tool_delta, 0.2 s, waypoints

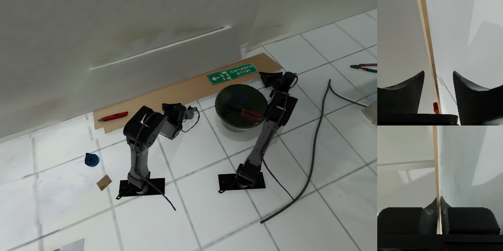R 423 905 818, -21 21 96, 8 98 -19, 3. L -141 913 578, -19 44 88, 11 90 -43, 51. Camera 945, -1 89 46, 100 2 0

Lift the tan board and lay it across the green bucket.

R493507499498496503497 L494501500509503502482
